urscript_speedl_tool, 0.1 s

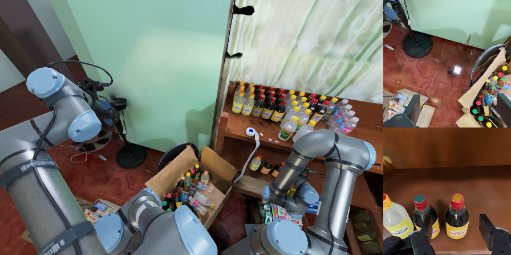R 688 977 527, 24 57 78, 95 0 -30, 57. L -347 492 489, 1 88 48, 100 -1 1, 88. Camera 1237, 2 74 68, 100 -3 0

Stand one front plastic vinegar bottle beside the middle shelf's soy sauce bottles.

speedl(in_tool([0.224, -0.079, -0.145, 0.00, 0.00, 0.00]), a=5) # right
rq_move(87) # right
speedl(in_tool([0.000, 0.000, 0.000, 0.00, 0.00, 0.00]), a=5) # left
rq_move(0) # left
